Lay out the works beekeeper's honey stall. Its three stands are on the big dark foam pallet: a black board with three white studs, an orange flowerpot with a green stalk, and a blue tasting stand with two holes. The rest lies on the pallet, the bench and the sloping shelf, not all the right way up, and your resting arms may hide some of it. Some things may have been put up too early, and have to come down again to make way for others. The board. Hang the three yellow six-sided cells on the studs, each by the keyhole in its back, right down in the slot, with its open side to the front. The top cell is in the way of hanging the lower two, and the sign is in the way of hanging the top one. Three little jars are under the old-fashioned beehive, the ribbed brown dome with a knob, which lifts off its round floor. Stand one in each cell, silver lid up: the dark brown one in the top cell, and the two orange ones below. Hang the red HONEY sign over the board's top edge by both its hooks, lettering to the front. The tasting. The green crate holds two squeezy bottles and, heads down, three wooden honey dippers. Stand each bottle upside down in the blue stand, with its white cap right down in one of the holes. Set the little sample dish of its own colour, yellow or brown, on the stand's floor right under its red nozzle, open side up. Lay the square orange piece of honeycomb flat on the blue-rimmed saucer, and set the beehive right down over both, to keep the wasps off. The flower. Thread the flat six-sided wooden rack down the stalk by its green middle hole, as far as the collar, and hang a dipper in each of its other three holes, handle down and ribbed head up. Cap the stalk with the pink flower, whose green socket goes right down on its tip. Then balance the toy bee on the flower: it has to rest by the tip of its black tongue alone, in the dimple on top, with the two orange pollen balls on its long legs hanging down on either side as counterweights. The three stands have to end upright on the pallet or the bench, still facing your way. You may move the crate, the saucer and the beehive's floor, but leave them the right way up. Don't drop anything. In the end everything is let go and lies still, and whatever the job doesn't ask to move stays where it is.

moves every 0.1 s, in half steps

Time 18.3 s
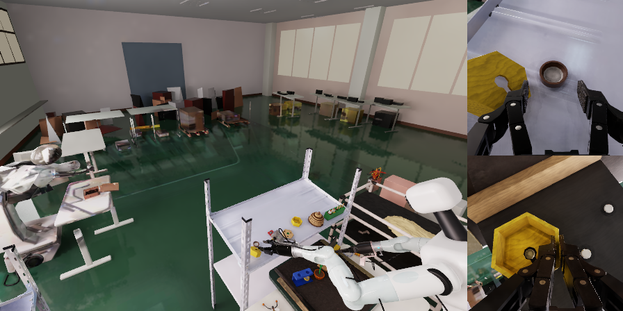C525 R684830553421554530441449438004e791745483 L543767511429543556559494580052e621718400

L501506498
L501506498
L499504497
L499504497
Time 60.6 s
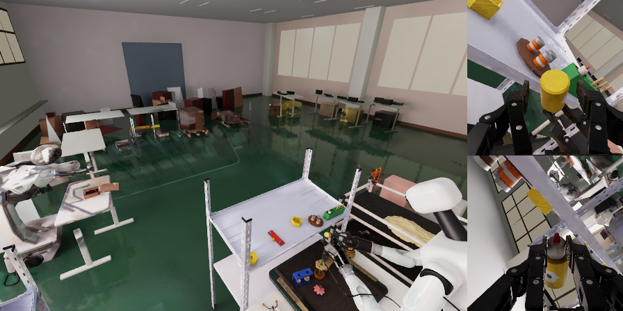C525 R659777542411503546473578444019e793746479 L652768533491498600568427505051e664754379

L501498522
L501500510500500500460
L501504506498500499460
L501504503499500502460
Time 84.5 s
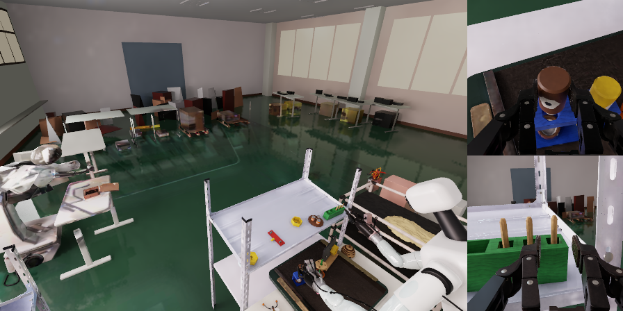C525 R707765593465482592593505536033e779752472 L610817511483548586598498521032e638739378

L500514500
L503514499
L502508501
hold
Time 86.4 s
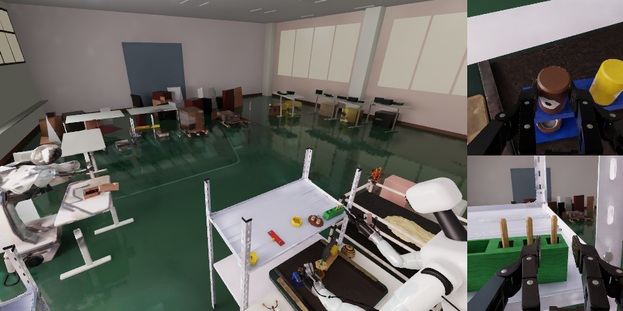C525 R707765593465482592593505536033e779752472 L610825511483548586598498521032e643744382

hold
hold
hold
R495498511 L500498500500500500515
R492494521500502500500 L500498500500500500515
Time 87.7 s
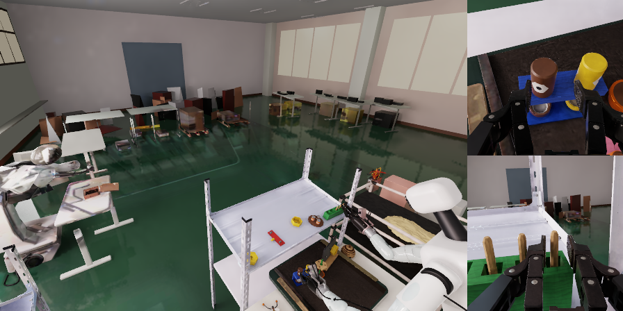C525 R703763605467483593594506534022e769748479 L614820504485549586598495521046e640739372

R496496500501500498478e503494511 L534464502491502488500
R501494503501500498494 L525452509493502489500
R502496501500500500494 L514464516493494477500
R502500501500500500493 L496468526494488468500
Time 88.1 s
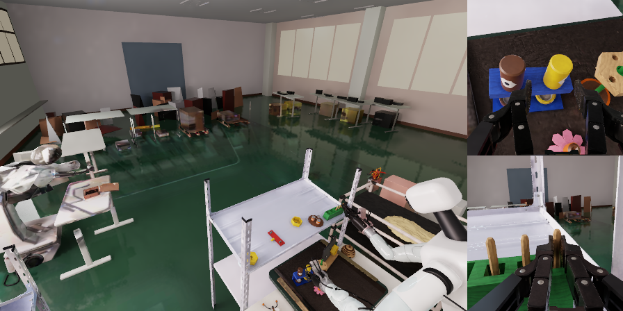C525 R703763605467482593594505534008e770748481 L623815504494558581594477524046e627726375

R502492501 L485464535495486466500
R500484500 L485462540497486467500
R503472499 L484452537499484467496
R503464499 L489446529499482467500
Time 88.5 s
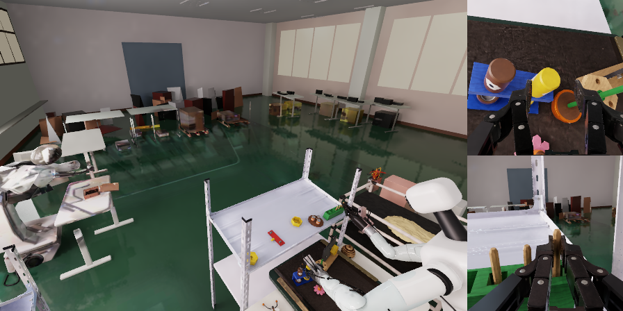C525 R702760604467482593594504534008e772748481 L623812509500562579583456534045e619716384

R506458499 L491446522499480467495
R505456496 L493448522499482467500
R505456496e536492511 L505432522498474450500
R505458496e534490514 L509414524496466434500
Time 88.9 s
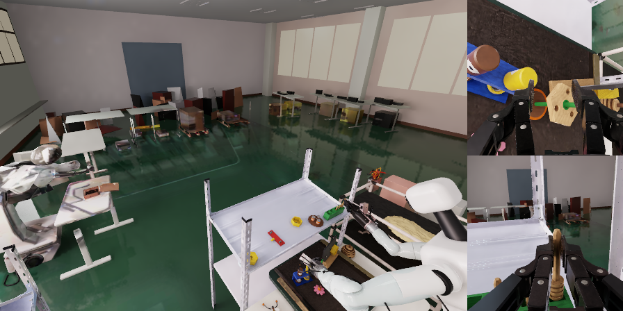C525 R703751604467482593594504534008e779748481 L625805510507564577558435549041e615704390

R506462494 L519396530498466431500
R505468492 L528394534498468431500
R505488473498492503493 L556402530496470427495
R507502455499486506493 L576412526494474426495
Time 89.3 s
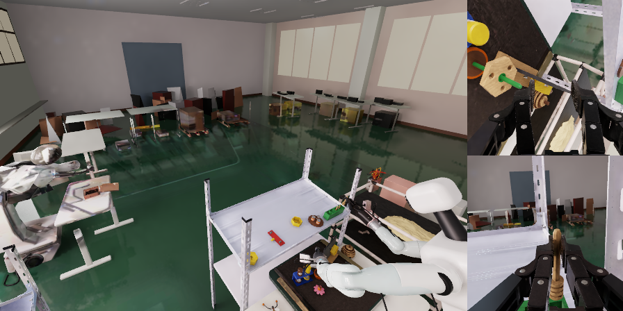C525 R704744601466482592593506536008e785747481 L631788513520560577502421561039e612689396

R507514443500484504493 L598424523491478424500
R505510439500482504493 L609436521488482422500
R503512415496478510493 L619444520485486425500
R503518393494474513493 L622452517485490429500
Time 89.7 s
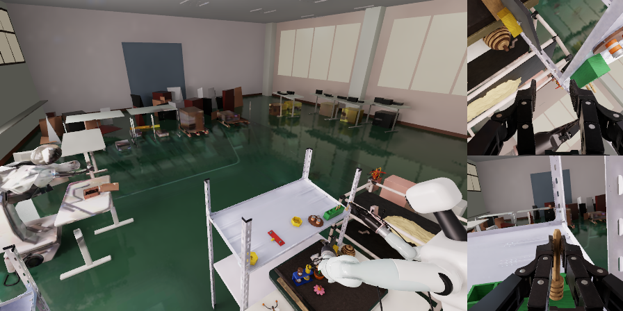C525 R706746588455481587587513547008e798746477 L651776517539550577450441563036e612685403

R489528385492472516493 L614462517485494434500
R481528390491474518493 L605474516482496435500
R462526391487474520493 L571490518485500453500
R452526395484472523493 L548502518490502468500
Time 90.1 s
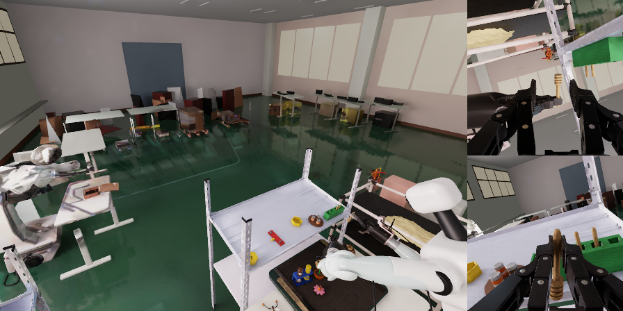C525 R700752562440480578571532563008e806745471 L671769522556536574428478565036e615689413

R441526402482472524493 L522506509495502485500
R434532405481472523493 L512508500
R440528411480476521493 L504506498
R450524417482480517493 L501504498
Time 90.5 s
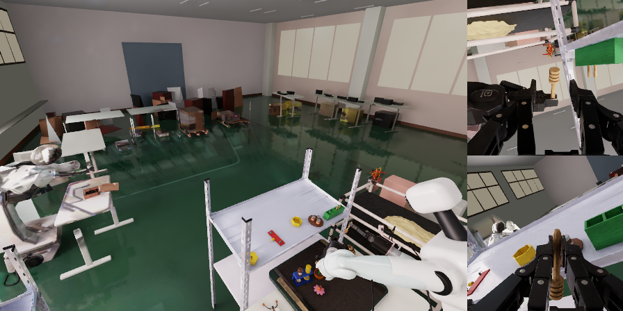C525 R689758544430479569552551568008e804747469 L673769522558535574427481566036e616691415

R468518438487486513493 L504504498
R481514455492490509493 L504504498
R494502480497496505493 L503502499
R496500491
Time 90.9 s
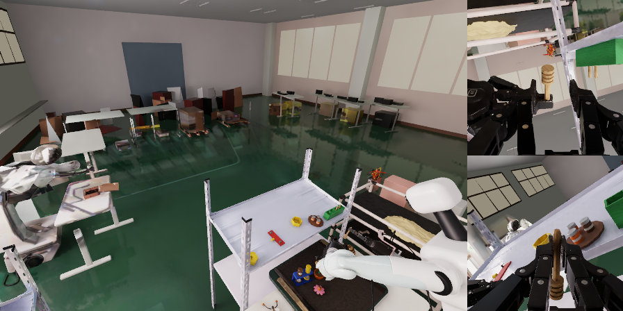C525 R685760536428479566545557568008e802749467 L673769522558535573427482566036e616691415

hold
hold
hold
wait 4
L509500508
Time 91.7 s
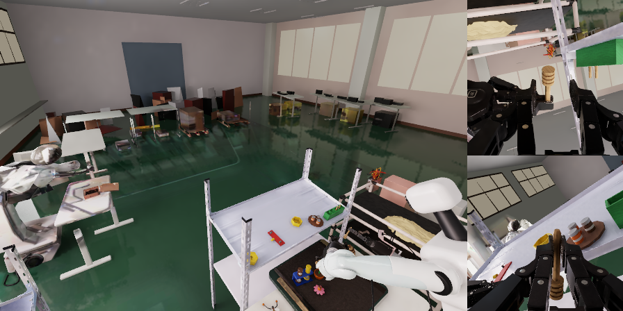C525 R685760536428478566545557568008e802749467 L673770522558535573427482566036e616691416

L518502516
L531500526
L538502530
L538506530
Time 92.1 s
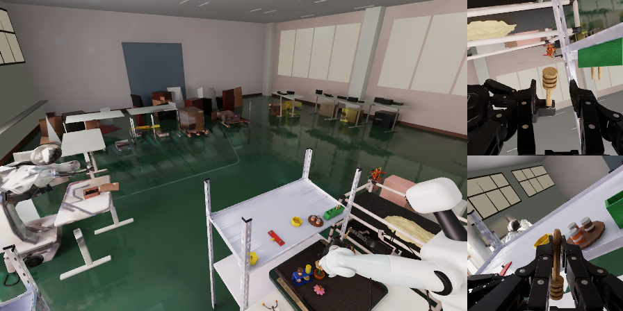C525 R685760536428478566545557568008e802749467 L678770528558535574427481566036e617692419

L531512529
L521512520
L512508515
L505504508502500501464
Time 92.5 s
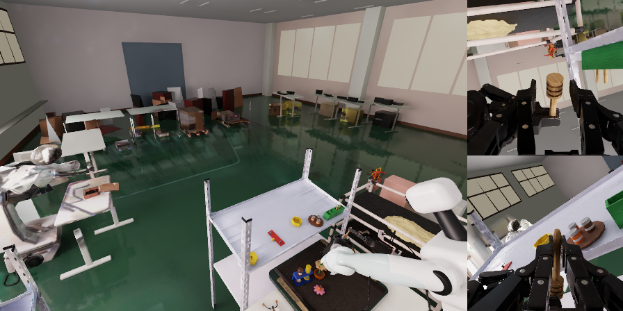C525 R685760536428478566545557568008e802749467 L682772531558535573428482567030e619694422

L500502504502500501464
L497502501500500500476
L500502500500500500484
L500502500500500500484
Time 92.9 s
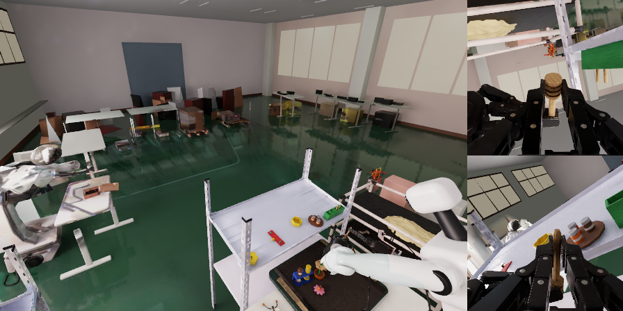C525 R685760536428479566545557568008e802749467 L682772531558535573428481566017e619695423

L500502500500500500484
R500500500500500500515
R500500500500500500515
R500500500500500500513
hold
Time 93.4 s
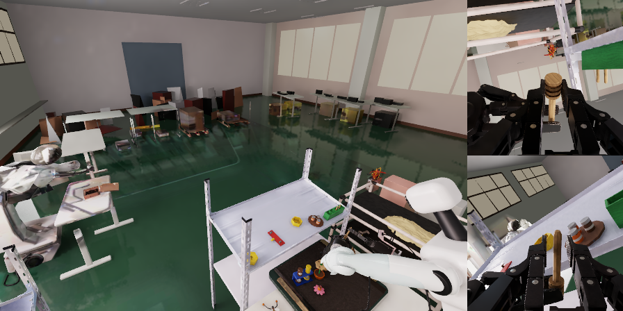C525 R685760536428479566545557568021e802749467 L682772531558535573428481567017e619695423

hold
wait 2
R509502494
R518504486
R527510475
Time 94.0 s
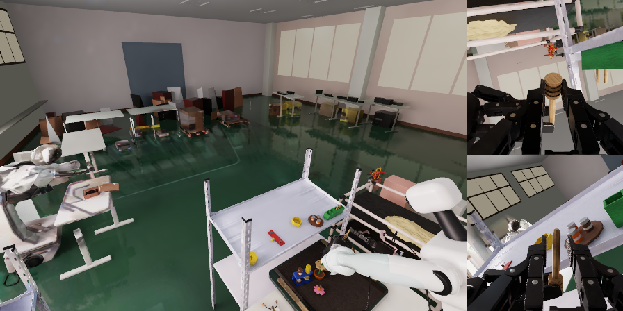C525 R688760534428478566545557568022e803748466 L682772531558535573428481566017e619695423

R533512466
R531512470
R526510476
R515506488 L489504495510500514490
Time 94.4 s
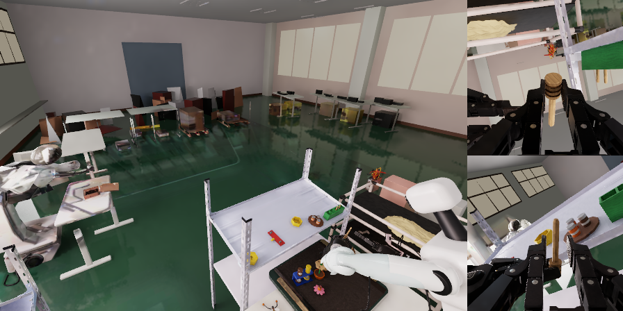C525 R693762529428478566545557568022e806748463 L682772532558535574429478567017e619696421

R506504494 L476508492519502526490
L458518484529500541490
L446524481537500554490
L439534476537498558490
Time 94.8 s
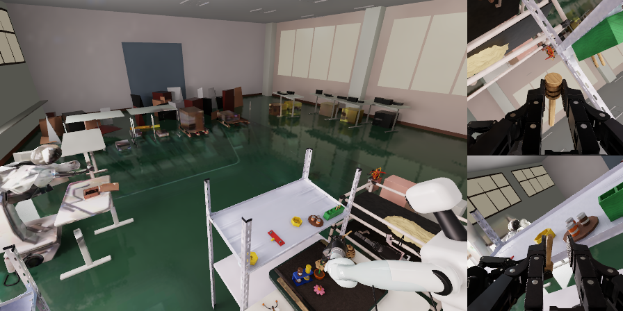C525 R693762529428478566545557568022e807748463 L675773531548533581446439558017e617702411

L434544478536498563490
L437548477534498563490
L440552475530498566490
L445554475526498568490
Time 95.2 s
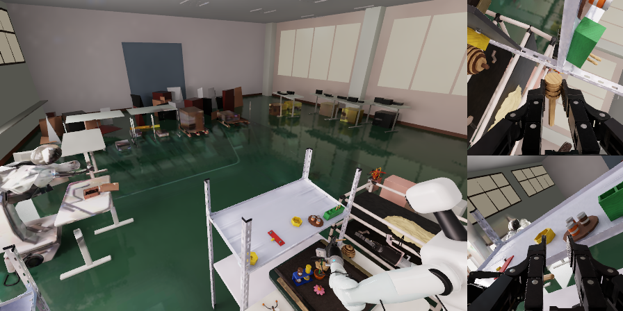C525 R694762529428479566545557568022e807748463 L662778529532530590487407535017e619715397

L452552475523496569490
L461552476521496569490
L466554474519496568490
L475552475514496568490
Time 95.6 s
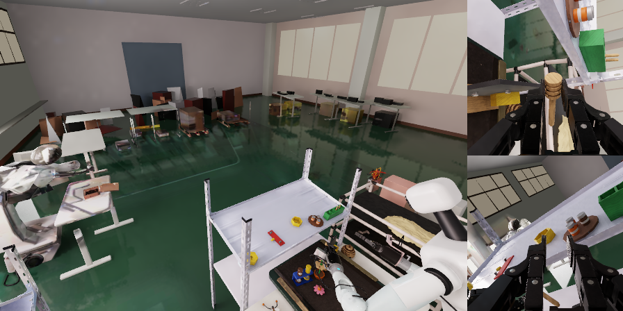C525 R694762529428479566545557568022e807748463 L652783527515526596540410518017e628729385

L480548478512496571490
L488538481509496569490
L494536482508494571490
L499524483505494571490e615576456
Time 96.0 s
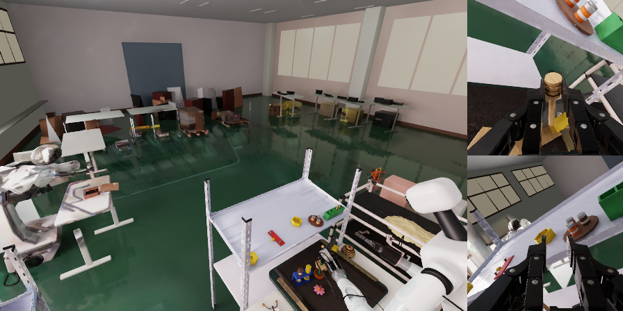C525 R694762529428479566545557568022e807748463 L647787525498521598583446513017e643742376

L505522484502492569490
L503522488499492563490
L505524492498492556490
L501516498499494539490
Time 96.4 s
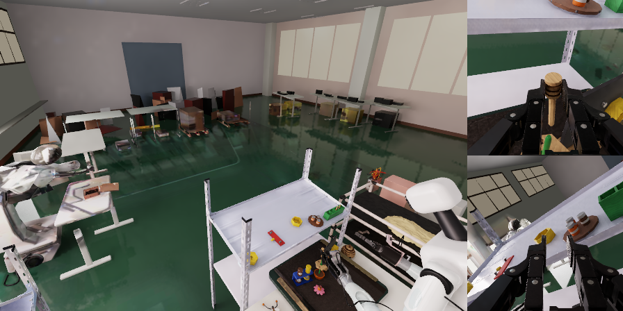C525 R694762529428479566545557568022e807748463 L646791523485517597598490517017e663753372

L502512501499496525490
L499504502500498514490
hold
hold
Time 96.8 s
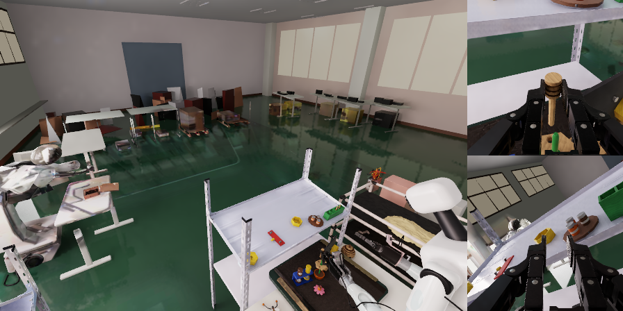C525 R694762529428479566545557568022e807748463 L646792523482515597598498519017e668754373

hold
hold
L501512506497498498490
L499526509490498496490
L497530512489496495490
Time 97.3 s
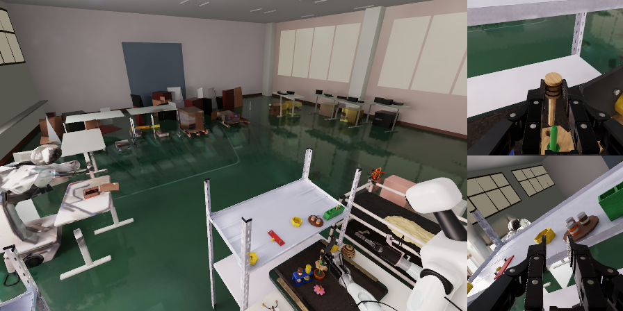C525 R694762529428479566545557568022e807748463 L646796524481520596598498520017e670755375

L494524513491496499490
L497518512494498499490
L497516508
L495514504
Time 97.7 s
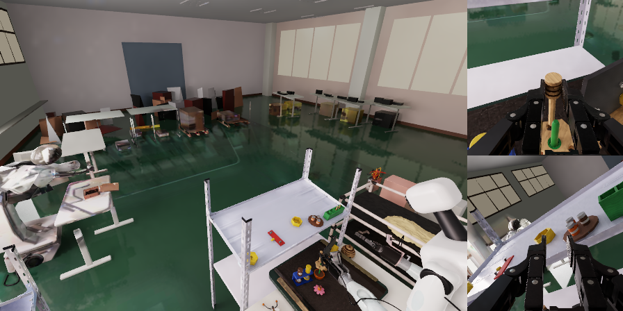C525 R694762529428479566545557568022e807748463 L646800525480524595598498521017e672756377

L498508503
L496506502
L498508503
L497514501
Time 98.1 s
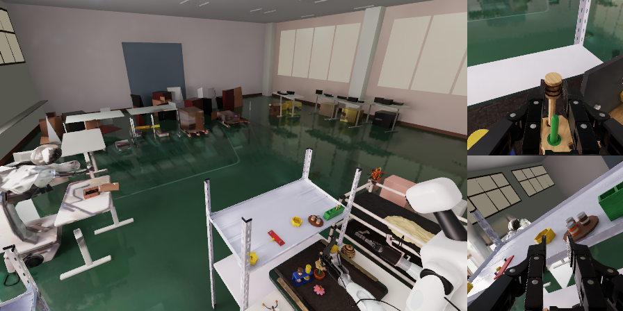C525 R694762529428479566545557568022e807748463 L646803525480524595598498521017e671756378

L496512502
L496506502
L497500501
L497498501
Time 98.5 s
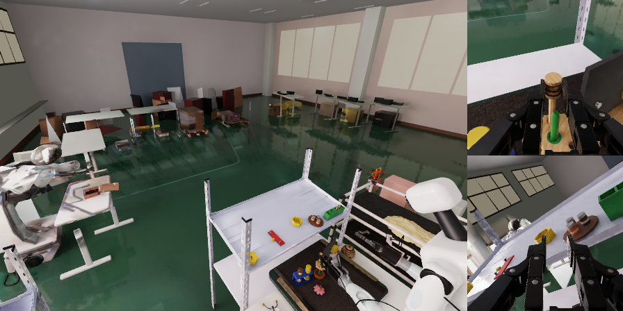C525 R694762529428479566545557568022e807748463 L646804526480524595598498521017e670756379

L497498501
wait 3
L499506502
L502514501
L502518501
L503518502
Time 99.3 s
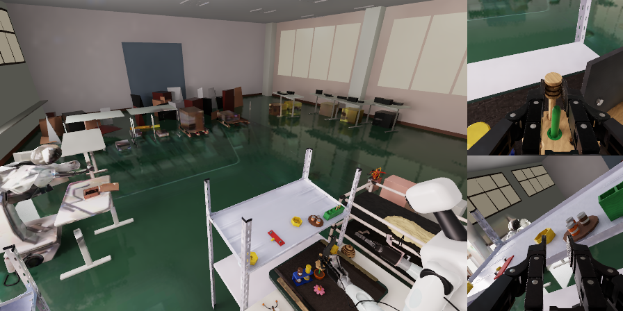C525 R694762529428479566545557568022e807748463 L646807525480524595598498521017e670756380

L503520502
L503524502
L502526504
L501524503
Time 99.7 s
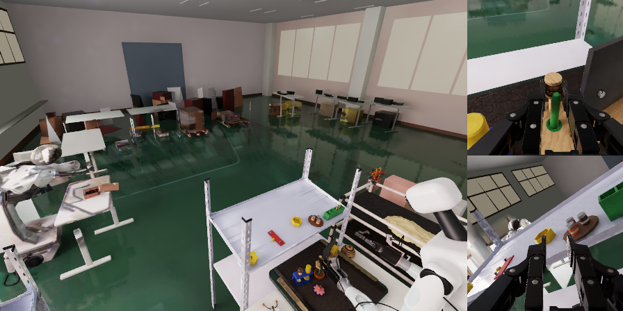C525 R694762529428479566545557568022e807748463 L646811526480524595598498521017e669757382

L501514503
L501510503
L503512502
L503514502
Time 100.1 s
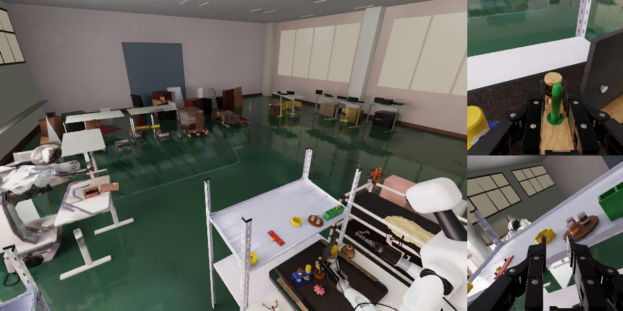C525 R694762529428479566545557568022e807748463 L646815526480524595598498521017e669757385

L502512504
L501510503
L502508501
L502504501
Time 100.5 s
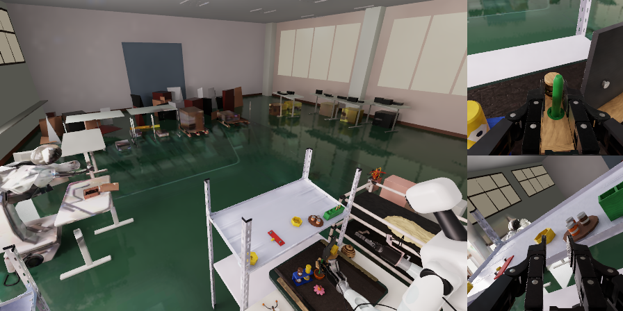C525 R694762529428479566545557568022e807748463 L646817526480524595598498521017e669757387

L503500502
L503500502
hold
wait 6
L500500500500500500515
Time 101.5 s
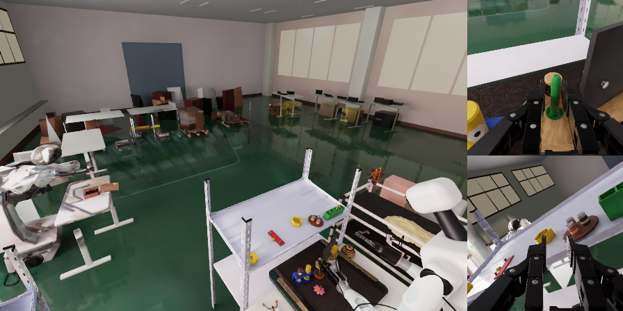C525 R694762529428479566545557568022e807748463 L646817526480524595598498521017e669757387

L500500500500500500515
L500500500500500500513
hold
hold
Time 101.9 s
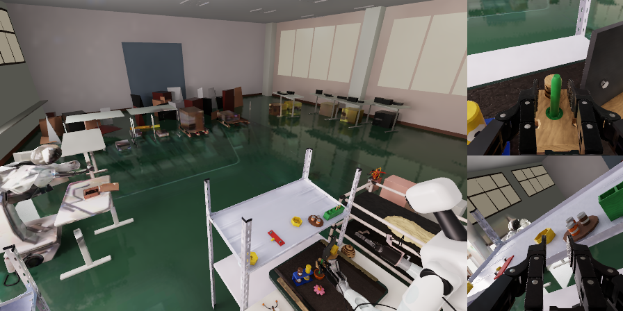C525 R694762529428479566545557568022e807748463 L646817526480524595598498521031e669757386

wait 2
L502496489
L505494477
L504492455
L505492439
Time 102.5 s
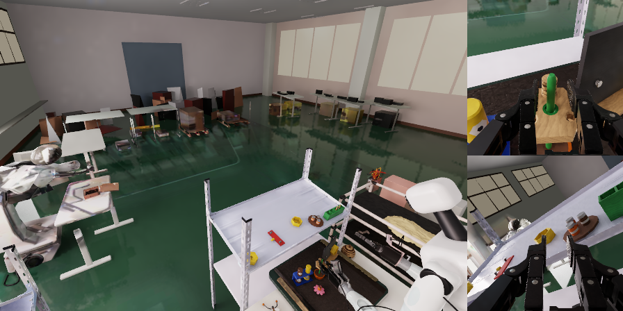C525 R694762529428479566545557568022e807748463 L648814523480523595598498521031e670757383

L495458459506506499500
L484428483512514500500
L468400510517518506500
L459390524519518507500
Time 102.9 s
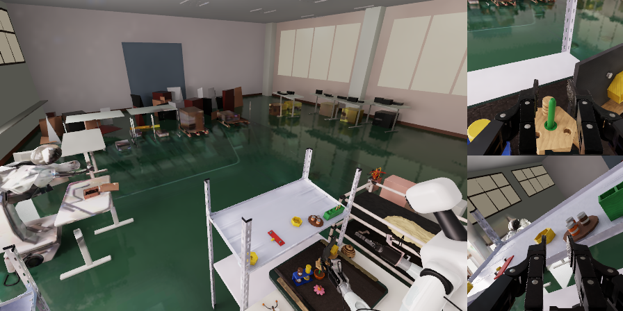C525 R694762529428479566545557568022e807748463 L647800520490515598599495511031e658751376

L456388534516518505512
L452390536513518506512
L445390543508514505524
L439394549503510502518
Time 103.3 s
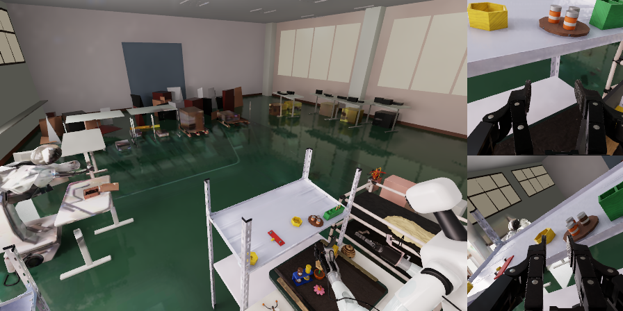C525 R694762529428479566545557568022e807748463 L640780527501508600600494499051e642743380

L444424548496502502522
L449450544492494505514
L461468540492492502519
L464470539491494499513
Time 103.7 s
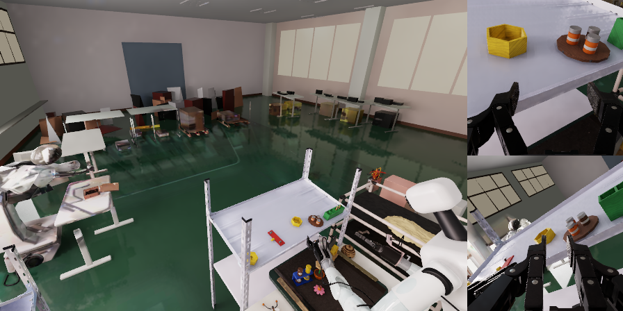C525 R694762529428479566545557568022e807748463 L632772535499513599600495502072e635737383

L462480542493490500512
L460488546493484503506e525526532
L470498548493482500507
L480504547493484500500
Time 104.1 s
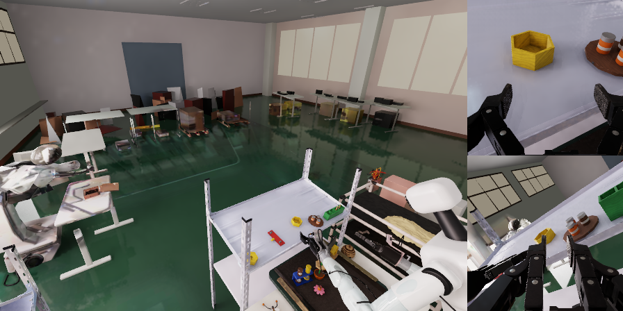C525 R694762529428479566545557568022e807748463 L623770543488518598599498512085e637740390

L475504560496480502500
L465500572499474506500
L480500563501480503500
L501502548503488499500
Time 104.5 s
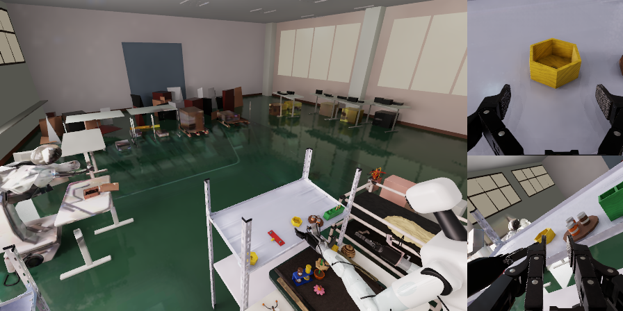C525 R694762529428479566545557568022e807748463 L615771555472519594596504528087e652749404

L500500523503494499500
L504500509
hold
hold
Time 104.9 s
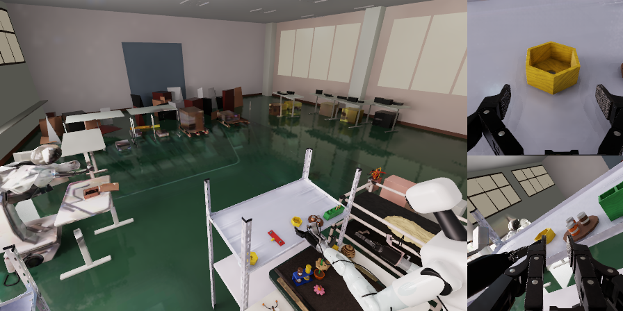C525 R694762529428479566545557568022e807748462 L616771558471519594596503529087e656751408

hold
hold
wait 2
R508514498500506493500 L498500511
R518526494502512485500 L495500523498498499500
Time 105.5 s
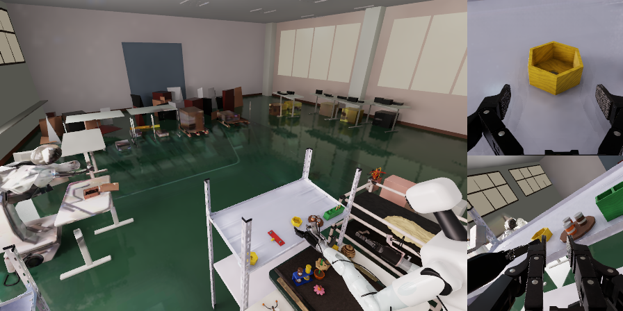C525 R695763528429481567549555568022e807748461 L615771558470519593595503530087e656750409

R522548502502520473500 L496498537497496501500
R524562515504526467500 L495496546
R509572543502526463500 L497498547
R494574567501526461500 L491500544
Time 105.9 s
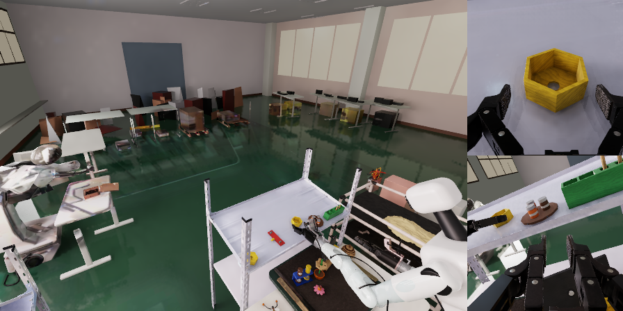C525 R698777534438495579572536559022e805751454 L613772566468520593595503532087e657748417

R482558578499522467500 L494500532
R472546575498518473500 L497498520
R477530556499512483500 L501498510500500500460
R481520538498506492500 L501498506500500500460
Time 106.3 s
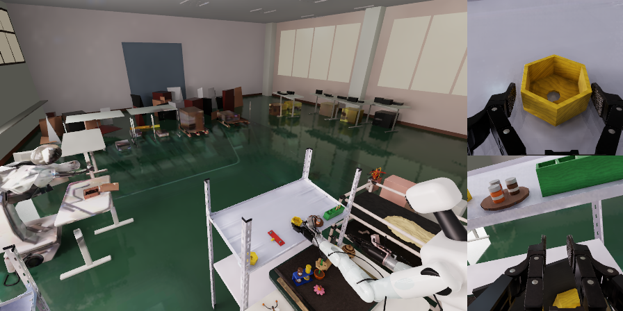C525 R693785548447505585583522551022e795754453 L612772570469520593595503532072e657746421

R493512519 L502498501500500500460
R497502508 L500500500500500500460
L500500500500500500460
L500500500500500500460
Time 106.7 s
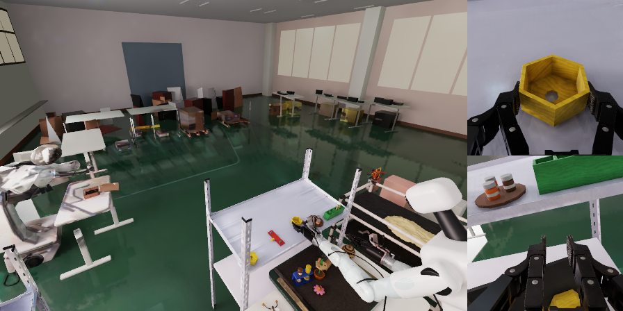C525 R693786549448506585584521550022e794754454 L612772570468520593595503532066e657746421

L500496500
L501490498
L502480497
Re497498517 L500476496
